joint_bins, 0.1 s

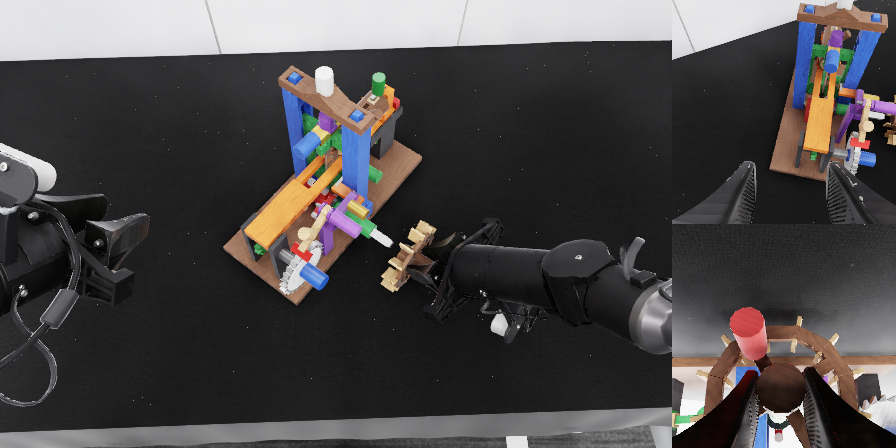R joints 21 84 -34 81 20 78, 281 -109 58, 43 55 -72, -78 62 1, 23. L joints -30 50 -62 1 55 -1, 232 184 295, 68 -38 -63, -48 -88 2, 38. Camera 2 -3 704, 47 0 -88, -4 -100 -2

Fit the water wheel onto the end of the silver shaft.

128 129 128 129 128 127 0 128 128 128 128 128 128 97
